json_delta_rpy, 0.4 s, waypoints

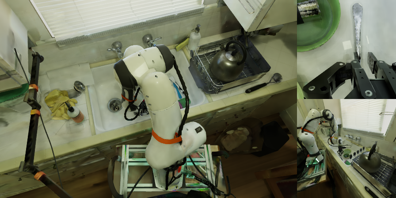R 342 114 -139, -19 -40 -89, -98 -2 22, 23. Camera -174 107 1075, 45 0 -89, 0 -100 0

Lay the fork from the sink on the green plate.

{"arm": {"position": {"x": -1.2, "y": -9.2, "z": -23.9}, "rotation": {"roll": -0.4, "pitch": -0.9, "yaw": 0.5}}}
